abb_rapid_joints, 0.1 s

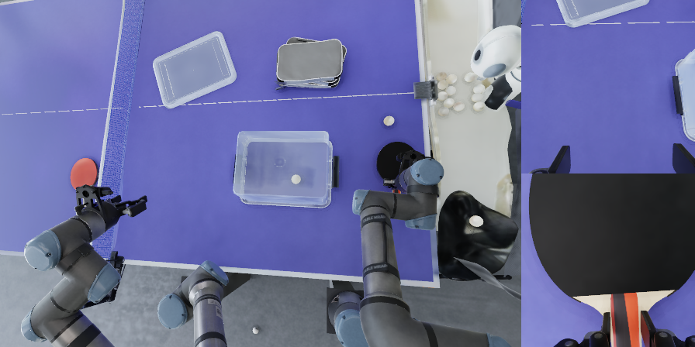R joints -96 -103 -119 -49 90 1, 470 -485 799, 0 0 -100, -11 -99 0, 31. L joints -45 -54 -111 -85 71 42, 377 370 1157, 47 0 -88, -1 -100 0, 88. Camera 306 -200 1943, 18 21 -96, 4 -98 -20
T_ROB_R: MoveAbsJ [-95.5,-102.6,-119.0,-48.7,90.0,0.6], vmax, fine, tool0;
T_ROB_R: g_MoveTo 30.5;
T_ROB_L: MoveAbsJ [-44.8,-54.0,-111.0,-84.5,70.9,41.7], vmax, fine, tool0;
T_ROB_L: g_MoveTo 87.6;

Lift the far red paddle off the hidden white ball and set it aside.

T_ROB_R: MoveAbsJ [-95.6,-104.8,-120.1,-45.4,90.1,0.6], vmax, fine, tool0;
T_ROB_R: g_MoveTo 0.5;
